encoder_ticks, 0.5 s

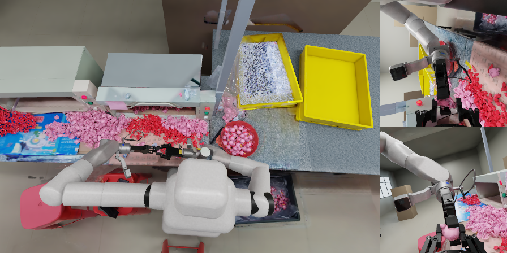R joints 33 19 -86 -88 55 -27 26, 227 217 209, -3 96 28, 97 9 -22, 29. L joints -11 105 55 -110 61 -47 52, 230 236 209, 9 -94 -32, -14 30 -94, 32. Camera 21 40 1277, 32 2 -95, 6 -100 1
2421,2261,1067,1051,2669,1741,2341,29,1917,3244,2679,802,2747,1516,2642,32

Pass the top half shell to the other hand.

2422,2261,1067,1054,2671,1740,2344,22,1917,3242,2679,804,2751,1513,2647,46
